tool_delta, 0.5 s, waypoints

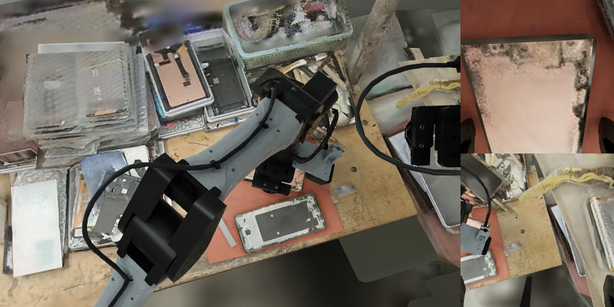R 279 498 233, 0 88 48, 100 -1 2, 98. L 87 782 288, -1 100 0, -26 0 -97, 90. Camera 800, 0 93 38, 100 0 0

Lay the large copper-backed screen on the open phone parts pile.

L498501510499500496495
